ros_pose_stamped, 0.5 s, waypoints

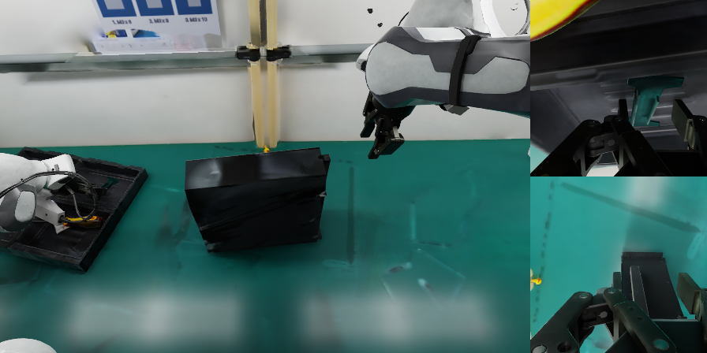R 524 -224 308, 13 12 -98, -98 -10 -14, 55. L 647 544 24, 50 -22 -84, 42 91 1, 45. Camera 9 -13 795, 66 3 -75, 0 -100 -3
right_pose: {position: {x: 0.5238, y: -0.2243, z: 0.3076}, orientation: {x: -0.741, y: 0.665, z: -0.009, w: 0.089}}
right_gripper: {position: 0.0553}
left_pose: {position: {x: 0.6472, y: 0.5437, z: 0.0242}, orientation: {x: 0.209, y: 0.936, z: -0.058, w: 0.278}}
left_gripper: {position: 0.0453}

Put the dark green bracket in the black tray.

right_gripper: {position: 0.0559}
left_pose: {position: {x: 0.6312, y: 0.5502, z: 0.1018}, orientation: {x: 0.212, y: 0.935, z: -0.062, w: 0.277}}
left_gripper: {position: 0.0455}
